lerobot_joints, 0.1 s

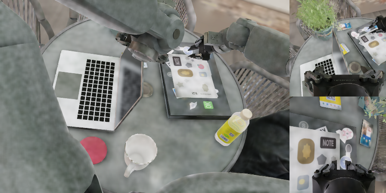R joints 16 83 -107 30 47 6 -31, 773 -108 45, 44 29 -85, 85 16 50, 22. L joints 116 61 -65 -116 -152 7 -42, 533 120 252, 58 -2 -81, -23 -96 -14, 100. Camera -48 194 857, 57 -13 -81, 7 -97 21
{"right_j1.pos": 15.8, "right_j2.pos": 83.2, "right_j3.pos": -107.0, "right_j4.pos": 30.2, "right_j5.pos": 47.4, "right_j6.pos": 6.4, "right_j7.pos": -31.3, "right_grip.pos": 22, "left_j1.pos": 115.6, "left_j2.pos": 61.3, "left_j3.pos": -65.2, "left_j4.pos": -116.1, "left_j5.pos": -151.8, "left_j6.pos": 7.0, "left_j7.pos": -42.1, "left_grip.pos": 98}

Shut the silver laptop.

{"right_j1.pos": 15.5, "right_j2.pos": 82.7, "right_j3.pos": -104.6, "right_j4.pos": 30.0, "right_j5.pos": 45.1, "right_j6.pos": 5.6, "right_j7.pos": -32.0, "right_grip.pos": 27, "left_j1.pos": 116.4, "left_j2.pos": 61.8, "left_j3.pos": -65.8, "left_j4.pos": -115.2, "left_j5.pos": -152.1, "left_j6.pos": 6.9, "left_j7.pos": -42.7, "left_grip.pos": 100}
